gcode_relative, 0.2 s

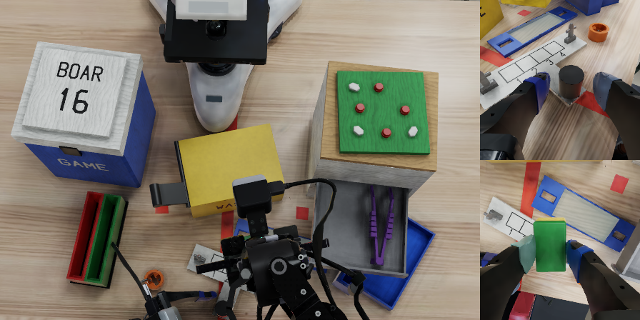R 213 -42 88, 29 8 -95, 25 -97 -1, 28. L 134 7 27, 45 -86 -25, -88 -47 0, 40. Camera 58 -25 903, 33 1 -94, 4 -100 0

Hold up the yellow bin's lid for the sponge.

T1 G91 G1 X-0.2 Y2.2 Z0.1 A-0.1 B0.2 C0.1 S0.0
T2 G91 G1 X3.4 Y12.4 Z20.0 A0.9 B0.7 C1.9 S40.2
